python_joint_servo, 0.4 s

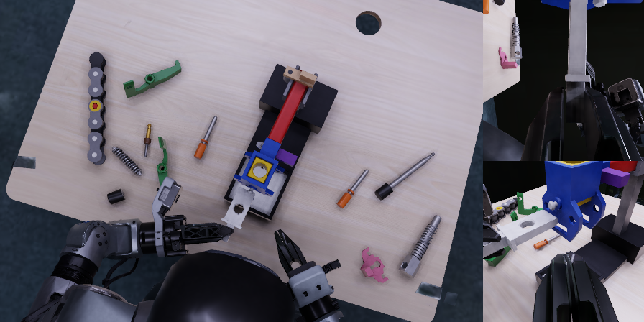R joints 2 -43 51 -10 13 -27 -7, 168 -34 165, 70 69 -18, 70 -71 -2, 0. L joints 5 27 -2 5 -68 56 -54, 150 48 151, 40 -92 3, -5 1 100, 12. Camera 112 11 1082, 16 5 -99, 32 -95 0
right.servo_j([0.038, -0.749, 0.898, -0.169, 0.229, -0.477, -0.119])
right.gripper.move(0.000)
left.servo_j([0.088, 0.480, -0.040, 0.087, -1.193, 0.973, -0.934])
left.gripper.move(0.012)

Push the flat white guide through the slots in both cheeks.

left.servo_j([0.065, 0.451, -0.069, 0.154, -1.157, 0.937, -0.965])
left.gripper.move(0.000)
